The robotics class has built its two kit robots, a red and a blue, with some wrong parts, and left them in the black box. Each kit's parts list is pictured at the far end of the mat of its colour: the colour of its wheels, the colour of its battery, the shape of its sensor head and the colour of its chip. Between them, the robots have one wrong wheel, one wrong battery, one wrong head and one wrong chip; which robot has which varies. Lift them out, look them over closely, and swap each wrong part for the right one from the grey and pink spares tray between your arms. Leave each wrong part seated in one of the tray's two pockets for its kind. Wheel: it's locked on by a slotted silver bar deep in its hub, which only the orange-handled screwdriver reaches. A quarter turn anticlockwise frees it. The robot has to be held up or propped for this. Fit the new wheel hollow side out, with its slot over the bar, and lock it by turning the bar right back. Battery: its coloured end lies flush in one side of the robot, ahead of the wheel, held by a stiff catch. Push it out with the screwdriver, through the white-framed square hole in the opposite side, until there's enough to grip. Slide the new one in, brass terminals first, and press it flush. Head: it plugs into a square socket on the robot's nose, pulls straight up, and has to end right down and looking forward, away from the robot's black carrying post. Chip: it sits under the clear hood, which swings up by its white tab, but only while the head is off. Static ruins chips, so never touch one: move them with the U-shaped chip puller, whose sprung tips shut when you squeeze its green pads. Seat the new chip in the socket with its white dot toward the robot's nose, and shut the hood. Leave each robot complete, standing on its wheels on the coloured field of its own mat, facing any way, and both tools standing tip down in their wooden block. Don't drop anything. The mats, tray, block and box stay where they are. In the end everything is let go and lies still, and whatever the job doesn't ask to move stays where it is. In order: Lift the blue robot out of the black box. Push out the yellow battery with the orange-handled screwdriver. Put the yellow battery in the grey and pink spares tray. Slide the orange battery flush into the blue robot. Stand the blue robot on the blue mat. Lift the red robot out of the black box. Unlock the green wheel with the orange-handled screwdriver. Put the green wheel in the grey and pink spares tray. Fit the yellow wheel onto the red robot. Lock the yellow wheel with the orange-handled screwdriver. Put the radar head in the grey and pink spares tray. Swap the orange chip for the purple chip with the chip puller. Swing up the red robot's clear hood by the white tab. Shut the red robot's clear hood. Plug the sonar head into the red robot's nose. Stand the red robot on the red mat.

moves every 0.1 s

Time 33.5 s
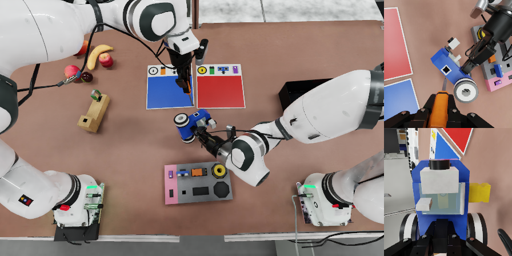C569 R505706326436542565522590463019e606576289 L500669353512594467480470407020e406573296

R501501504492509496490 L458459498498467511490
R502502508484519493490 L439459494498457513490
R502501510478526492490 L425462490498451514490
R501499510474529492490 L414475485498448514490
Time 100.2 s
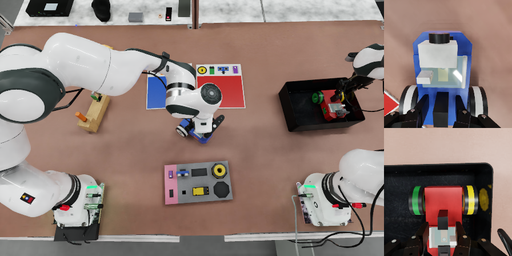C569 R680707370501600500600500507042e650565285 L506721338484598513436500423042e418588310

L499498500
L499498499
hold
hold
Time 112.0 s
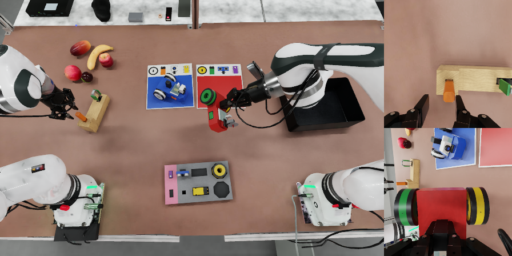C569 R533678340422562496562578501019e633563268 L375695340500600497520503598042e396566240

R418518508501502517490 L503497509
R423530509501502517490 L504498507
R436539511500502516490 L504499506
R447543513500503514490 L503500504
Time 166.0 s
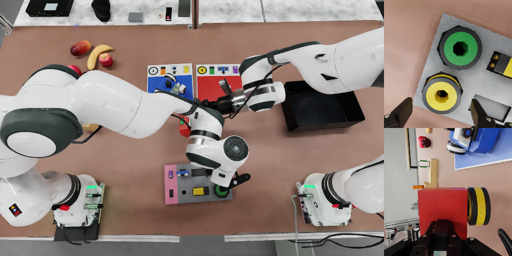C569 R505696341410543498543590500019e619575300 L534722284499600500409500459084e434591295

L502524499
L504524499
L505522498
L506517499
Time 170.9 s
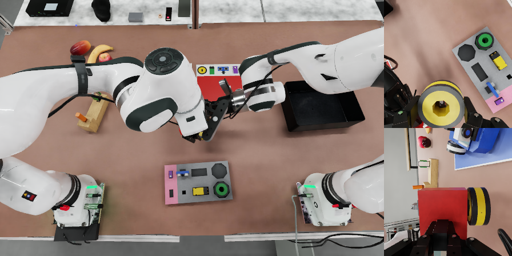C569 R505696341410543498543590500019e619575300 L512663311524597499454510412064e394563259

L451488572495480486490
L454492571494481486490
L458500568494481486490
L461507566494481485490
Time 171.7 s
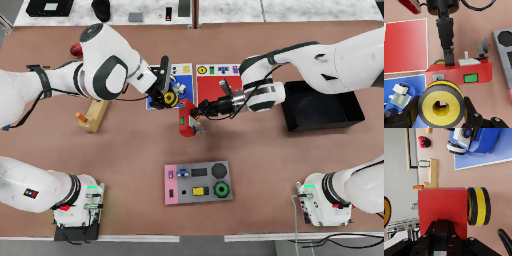C569 R505696341410543498543590500019e619575300 L484672344540592501491505401064e389562258

L518524516497497493490
L523519513498499493490
L523509511500501494490
L523501509500501494490
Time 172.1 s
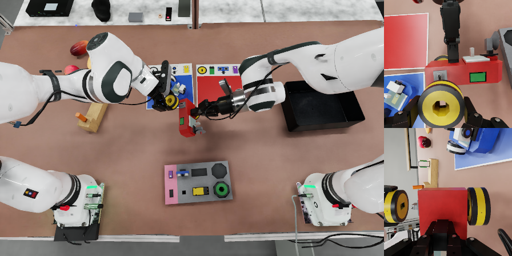C569 R505696341410543498543590500019e619575300 L484682346542591500495503400064e391563265

L521494508500502494490
L521491508501502494490
L520490508501502494490
L520490508501501494490
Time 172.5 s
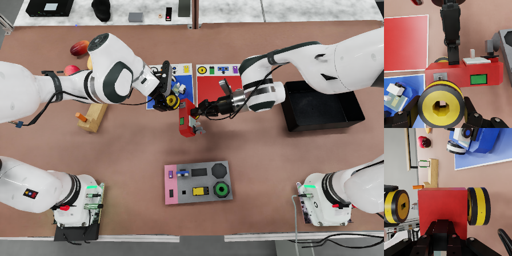C569 R505696341410543498543590500019e619575300 L485681346543590501495503400064e392563267

L517493507500501496490
L512497506
L506500505
L502502503
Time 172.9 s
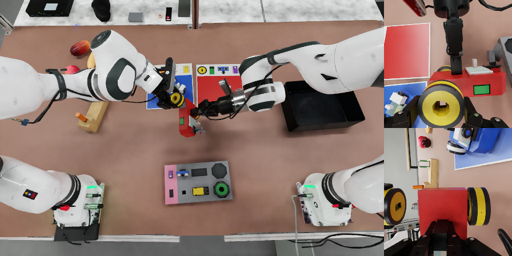C569 R505696341410543498543590500019e619575300 L489680348546589500494503400064e392563269

L499501501
hold
L498498498
L498498498
L498498498
L498498499
L498498499
L498498499
L498498499
L499503498
L501507498
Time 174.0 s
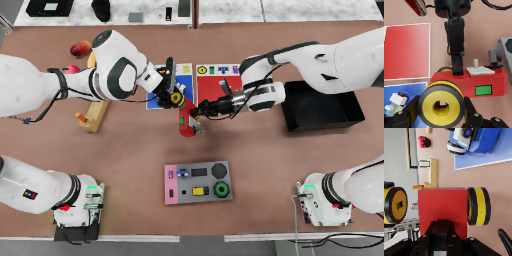C569 R505696341410543498543590500019e619575300 L490680348546589500494503400064e393563270

L503512498
L505515498
L505514498
L504513499
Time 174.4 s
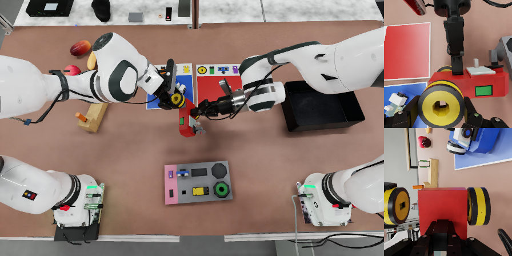C569 R505696341410543498543590500019e619575300 L490681348546589501494504400064e393563270

L504511499
L503509500
L503508500
L503508500
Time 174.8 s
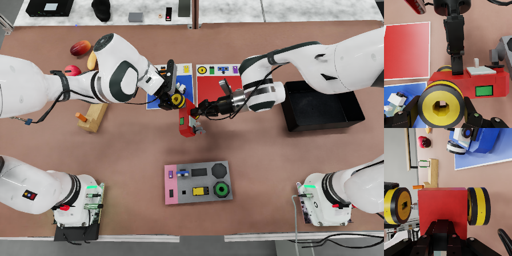C569 R505696341410543498543590500019e619575300 L490682348546589501494504400064e393563271

L503507500
L503506500
L502503500
L502500501
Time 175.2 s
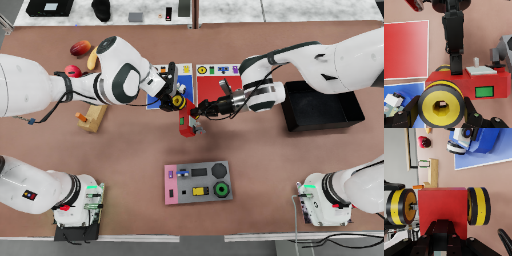C569 R505696341410543498543590500019e619575300 L491685347545589500494503400064e394564272

L501498502
L501497502
L501497502
L500498501
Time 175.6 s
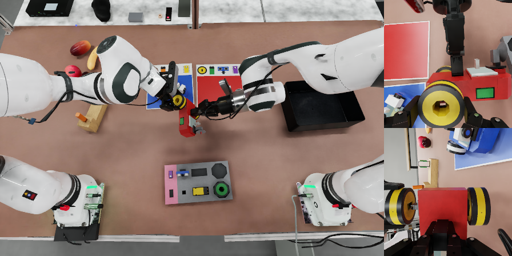C569 R505696341410543498543590500019e619575300 L491684348546589500494503400064e394564273

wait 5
L500501499
L500502499
L501503499
L501503499
L501504499
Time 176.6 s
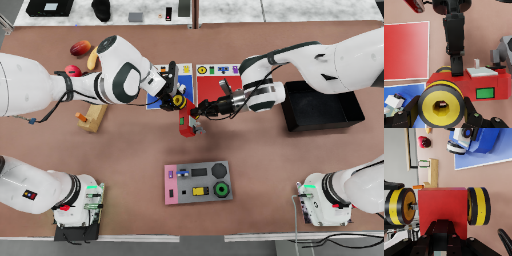C569 R505696341410543498543590500019e619575300 L491684348546589500494503400064e394564273

L501504500
L502505501
L503506501
L503505501
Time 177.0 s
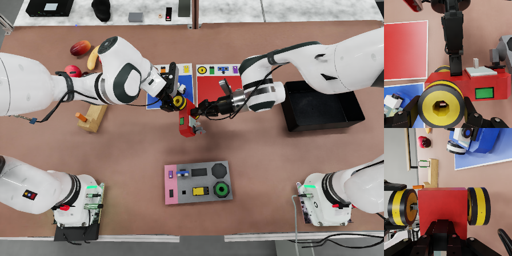C569 R505696341410543498543590500019e619575300 L491685347546589499494503400064e394564273

L503503502
L503502503
L502502503
L502502502
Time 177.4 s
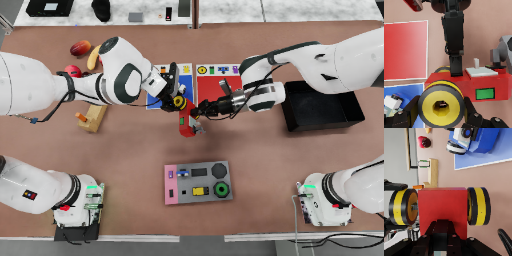C569 R505696341410543498543590500019e619575300 L492686347546589499494503400064e395564274

L502501502
L501501501
hold
hold
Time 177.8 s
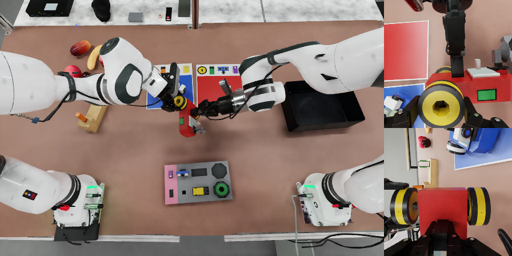C569 R505696341410543498543590500019e619575300 L492686348546589500494503400064e395564275

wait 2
L501502500
L502504500
L503506500
L504508500
L503506500
L502505500
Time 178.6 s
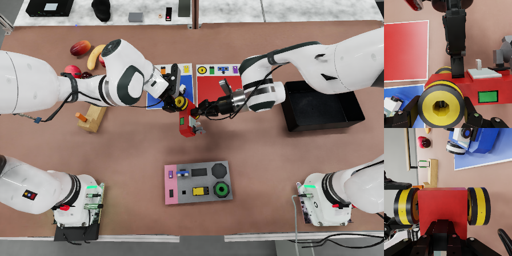C569 R506696341410543498543590500019e619575300 L493688348546589500494503400064e396564276

L501503500500500500520
L501502500500500500520
L500501500500500500520
L500501499500500500514
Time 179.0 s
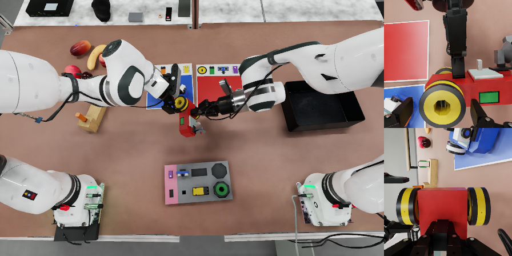C569 R506696341410543498543590500019e619575300 L493688348546589500494503400083e396564276

L500501498
L500501498
hold
hold
hold
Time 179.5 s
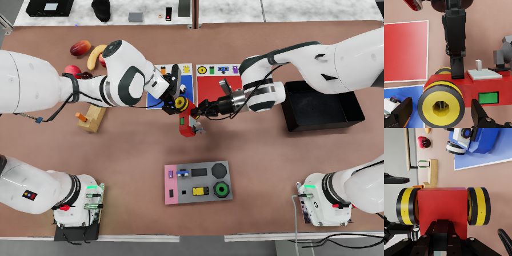C569 R506696341410543498543590500019e619575300 L493688348546589500494503400084e396564276

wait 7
L495493500
L491486500
L487477500
L483467498
L472463498498498501460
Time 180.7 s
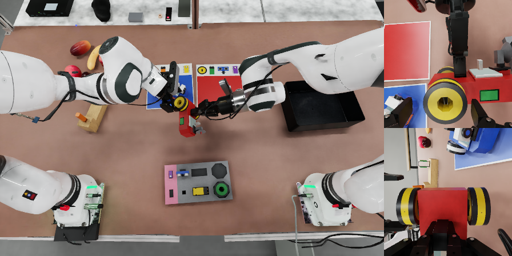C569 R505696341410543498543590500019e619575300 L492685349546589500495503400084e394564274

L463462499497495502460
L441475503493486506460
L423489506490478510475
L408501509487472514490
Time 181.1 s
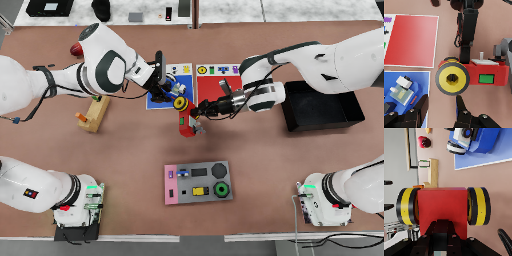C569 R505696341410543498543590500019e619575300 L478678352544590500507496400042e390562266

L401507510486469516500
L399508508485468516500
L400508505486467516500
L400507500487466517500
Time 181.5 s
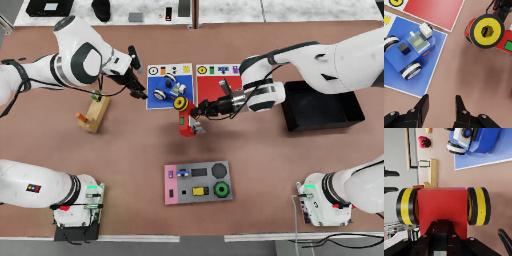C569 R505696341410543498543590500019e619575300 L451682356533594498539484409041e387562261

L400506495488466517500
L400505487489465518500
L399504482491465518500
L399503477492465519500
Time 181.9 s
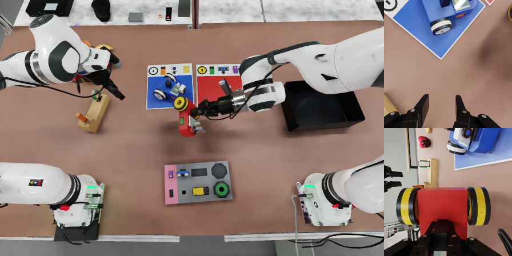C569 R505696341410543498543590500019e619575300 L424685356521598495569482430041e387562256

L399503474493464519500
L400502472493464519500
L401502471493465519500
L409502473494468518500
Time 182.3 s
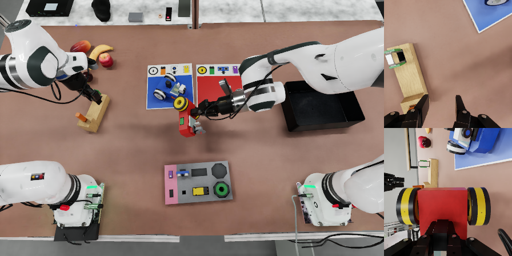C569 R505696341410543498543590500019e619575300 L401687351510599493588488455041e388563250

L418502475495471517500
L435506478496477514500
L448511480496482512500
L464514484497488509500
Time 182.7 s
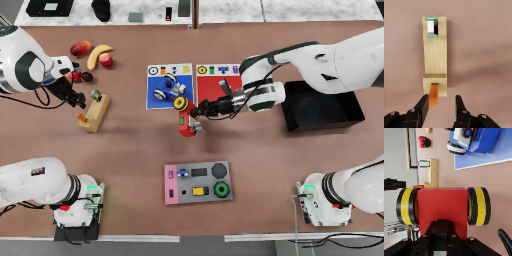C569 R505696341410543498543590500019e619575300 L383690346502599490597496477041e391564249

L475516488498493508500
L482512492499496507500
L485507495499497506500
L487503497499497506500
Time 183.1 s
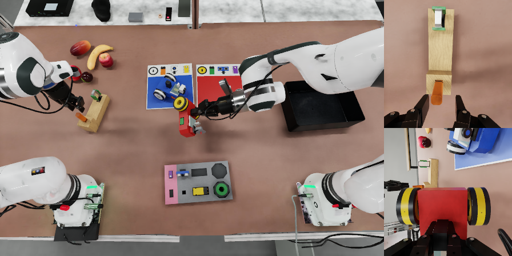C569 R505696341410543498543590500019e619575300 L380694344501599489598497481041e391564249

L487501498499497506500
L487501498499497506500
L487501497499498506500
L489501498499498505500
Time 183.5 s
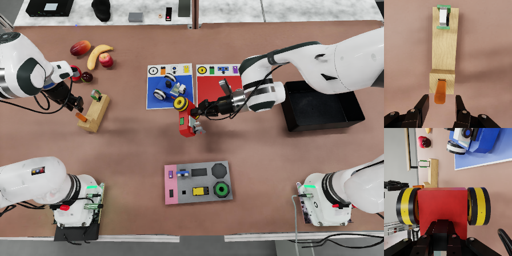C569 R505696341410543498543590500019e619575300 L378694344498599489598500483041e391564249

L493501498499499503500
L496501499
hold
hold
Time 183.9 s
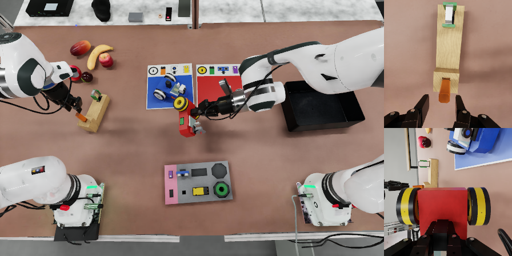C569 R505696341410543498543590500019e619575300 L376694343496599488599502483041e391563250

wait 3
L500506499500502500500
L500513499499505501500
L500522498499505501500
L501529497499505501500
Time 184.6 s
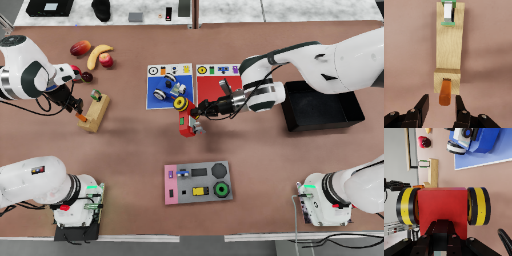C569 R505696341410543498543590500019e619575300 L376696343494599488598504481041e391563251

L500533496499503500500
L499534496
L498533496
L498532496
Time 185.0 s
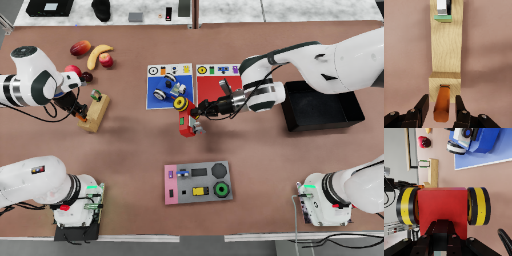C569 R505696341410543498543590500019e619575300 L376707342494599487598504478041e389562260

L498525497
L499519497
L499511499
L499505500
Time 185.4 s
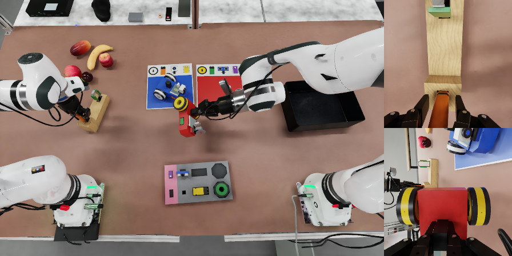C569 R505696341410543498543590500019e619575300 L376713341494599486598503478041e387562266

hold
hold
hold
hold
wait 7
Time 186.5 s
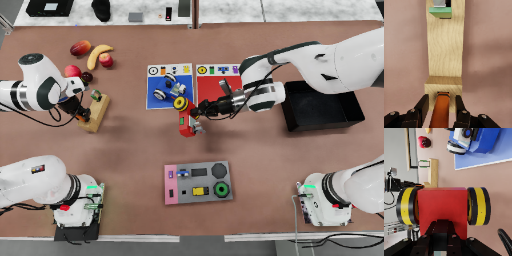C569 R505696341410543498543590500019e619575300 L376713341494599487598503479041e387562266

L499499499501500500460
L499499499501500500460
L499499499500500500460
L500498499500500500476
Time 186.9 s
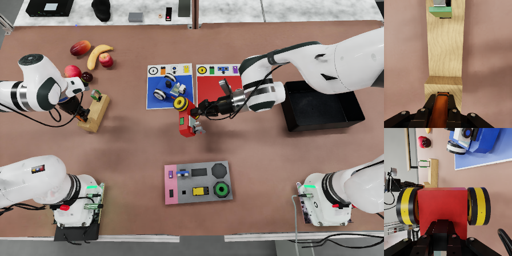C569 R505696341410543498543590500019e619575300 L376714341494599487598503479021e387562266

L500498499500500500479
L500498499500500500479
L500498500500500500479
hold
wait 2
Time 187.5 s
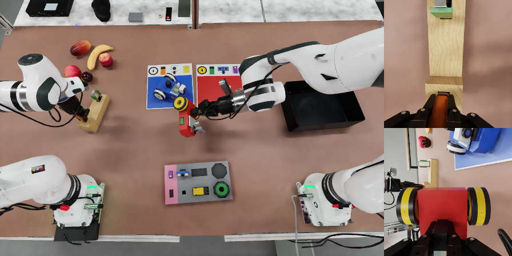C569 R505696341410543498543590500019e619575300 L375713341494599488598504479021e387562266

hold
L501496499
L501491499
L501482500
L501474501
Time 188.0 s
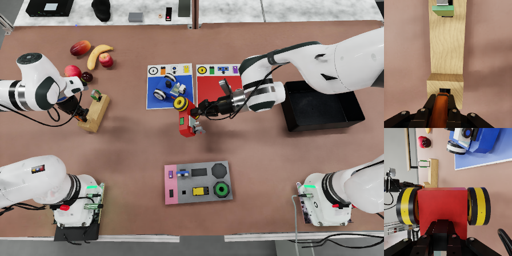C569 R505696341410543498543590500019e619575300 L375711341493599487598504479020e388562263

L503467502
L503463503
L504461503
L504461504501501497490
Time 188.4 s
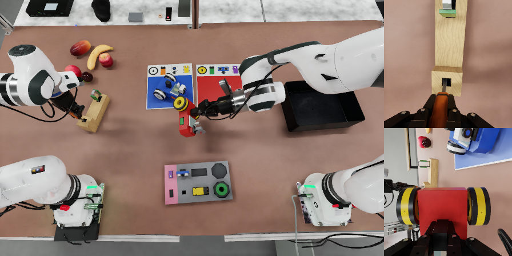C569 R505696341410543498543590500019e619575300 L374703340491599486598506479020e390563255

L505462504501501496490
L505462505501501496490
L507463505501501496490
L509463505501501496490
